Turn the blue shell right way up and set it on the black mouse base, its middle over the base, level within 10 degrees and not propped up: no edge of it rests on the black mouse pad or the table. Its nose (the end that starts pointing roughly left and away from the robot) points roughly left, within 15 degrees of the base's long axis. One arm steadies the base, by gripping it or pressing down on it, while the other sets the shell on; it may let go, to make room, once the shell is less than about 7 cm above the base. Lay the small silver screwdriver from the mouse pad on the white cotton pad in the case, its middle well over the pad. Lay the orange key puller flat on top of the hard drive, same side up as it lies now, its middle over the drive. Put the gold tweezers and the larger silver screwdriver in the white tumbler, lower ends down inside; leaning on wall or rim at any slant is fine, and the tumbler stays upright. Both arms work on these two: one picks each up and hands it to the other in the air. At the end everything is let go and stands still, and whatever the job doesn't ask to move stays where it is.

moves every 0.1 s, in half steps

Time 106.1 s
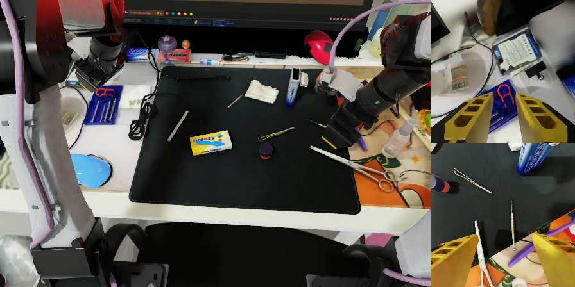C555 R558625351467592520558504581083 L422625387451583526549502587034

R499482518510498502500
R499488509505498502500
R501494502
R503494501
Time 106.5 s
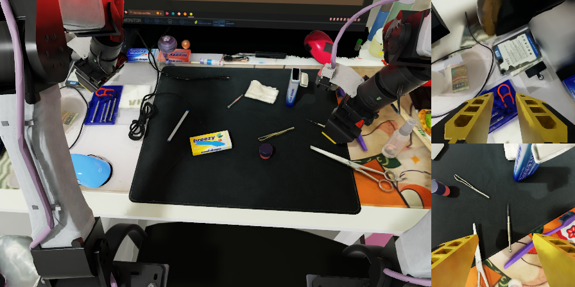C555 R558624352465591522557502582083 L422625387451583526549502587034

R500496500
R500496500
hold
hold
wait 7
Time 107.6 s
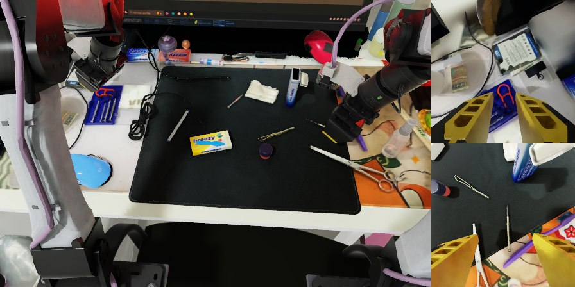C555 R558623352465591522557502582083 L422625387451583526549501587034

hold
hold
R501504502500500500460 L499512498
R500506504500498500460 L499526498
R501508508500498500463 L498536501
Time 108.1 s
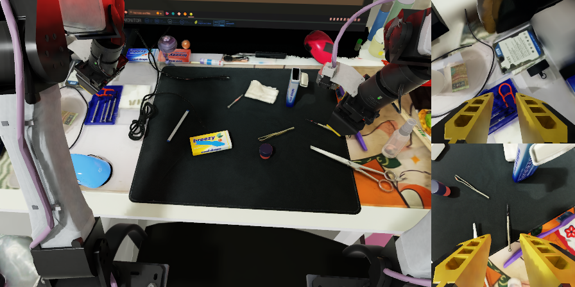C555 R558623352465591522557502582044 L422627386451583525549502587034

R500512511500498500484 L496540506502502499500
R499516509500496500491 L497546508
R499524507 L496554506
R500536506 L496548506
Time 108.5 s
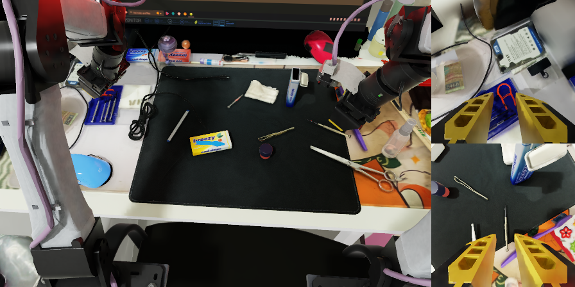C555 R558622354465591524556500583028 L422630386451583528549500587034

R500546506 L497540503
R500546506 L497532503
R499548503 L496528502
R497548499 L498528501
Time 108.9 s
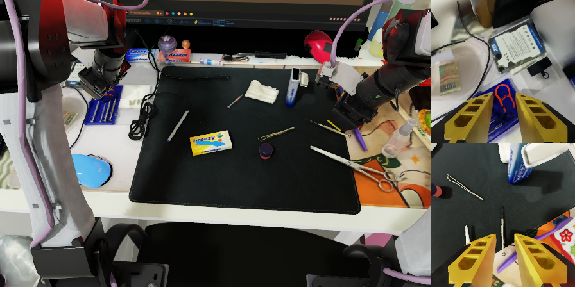C555 R558625356466591525556499583028 L422631387452583528550499587034

R498550494494498500500 L497528499494502500500
R498552490492498501500 L497526497494502500500
R497552488492498501500 L497514499
R497552488494500500500 L498504501
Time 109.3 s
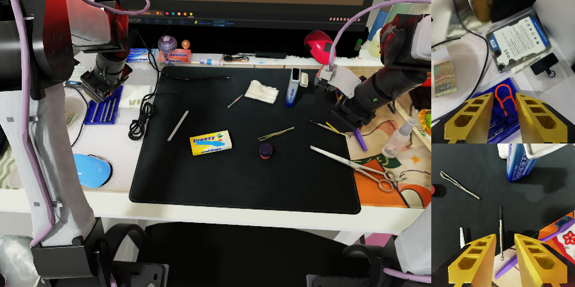C555 R558628356466591524555499583028 L422634386452583527551501586034

R497546488494500500500 L498504501
R497540488494500500500 L498504501
R498536490494500500500 L498504501
R497536488492500501500 L498504501
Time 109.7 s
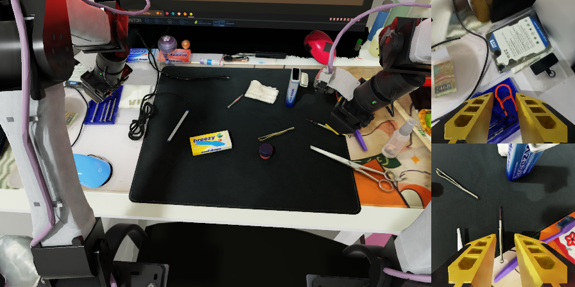C555 R558628356466590525555498583028 L422634387452583527551501586034

R496536486492500501500
R496536486492500501500
R496530486492500501500
R500516494
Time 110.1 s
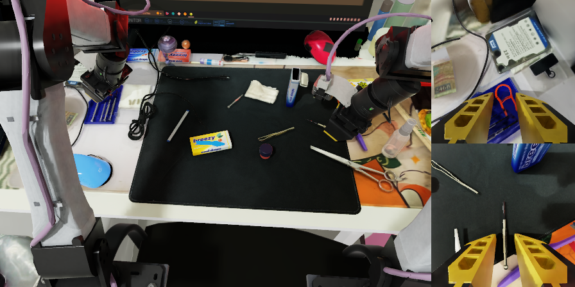C555 R558633354465591522555501583028 L422634387451583527551501586034

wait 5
R500504500 L501506497
R500506500 L501508497
R500506500 L501508497
R500506500 L501508497
R500506500 L501508497
R499506498 L500508496
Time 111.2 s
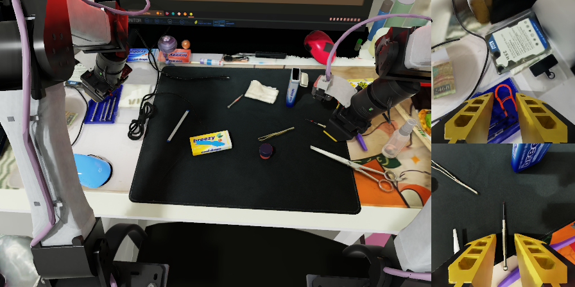C555 R558633355465591522555501583028 L422634387451583527551501586034

R499506498 L500508496
R499506498 L500508496
R499506498 L502508495
R500506496 L502508495
R500506496 L502508495
R501506497 L502508495
R498506496 L502508495
R500506496 L502508495
R501506497 L502508495
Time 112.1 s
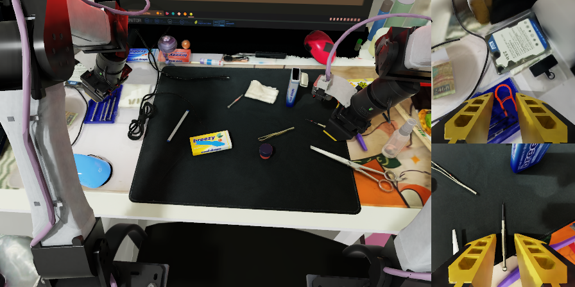C555 R558633355465591522555501583028 L422634387451583527550501586034

R500506496498500501472 L502508495499500498484
R500506496498500501472 L502508495499500498484
R499504492496500500490 L501506493497500499492
R500504489 L502504490
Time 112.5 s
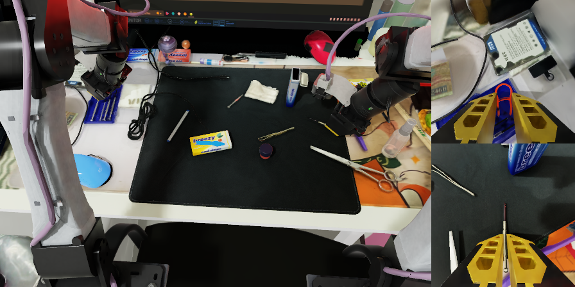C555 R558633356465591524555499583004 L422634388451583528550500586022

R500506489 L502504490
R500506489 L502504490
R500468489 L500486496
R500430489 L500466500
R500430494 L500458504
R502434504 L499454507
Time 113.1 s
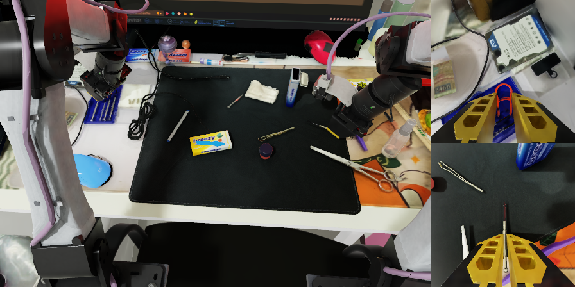C555 R558631353464592517555506583004 L422634386453585525551503586022

R502440514512500497496 L497450512
R503444518514500498496 L493444520508500503500
R503446523516500497496 L491438525510500504500
R504446524516500497496 L491434530513500505500
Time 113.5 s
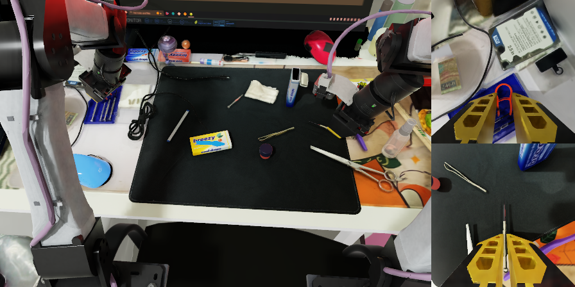C555 R558629352464592517555507583004 L422634384454586521551506586022

R504450524516500497496 L492432534514500507500
R501466519513500499496 L492434534516500506500
R501486508 L492438534516500506500
L492440534516500506500
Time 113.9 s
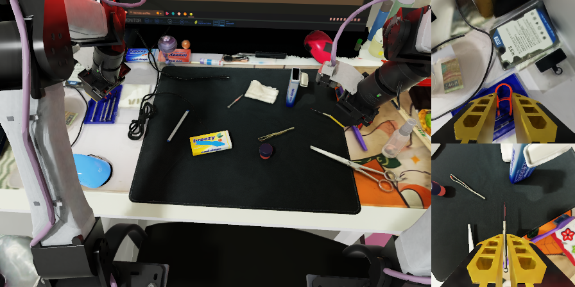C555 R558624355465591522555501583005 L422633384454587520551507586022

L492440534518500507500
L491440536518500507500
L492446532516500506500
L493450525514500507500
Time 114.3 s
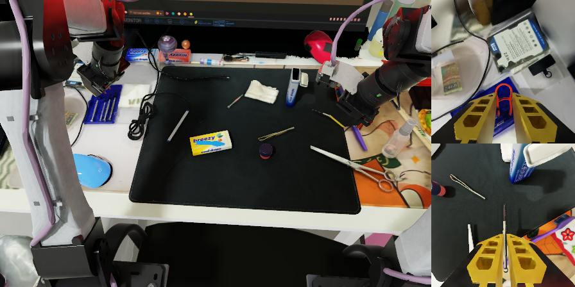C555 R558624355465591522555501583005 L422630387454586523551504586022

L494460516511500506500
L494476507507500506500
L497492503
hold
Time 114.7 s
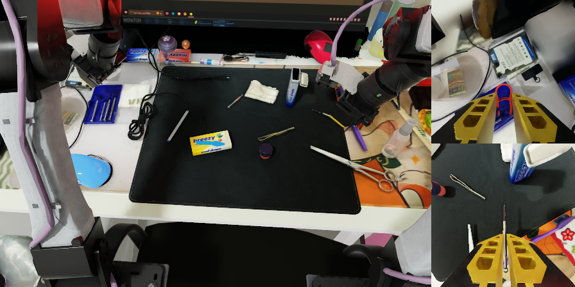C555 R558624355465591522555501583005 L421625389452583527550501586022

L502506499
R497504499 L503506497
R497504499 L503508497
L501508497
L500508496
R499504498 L500508496
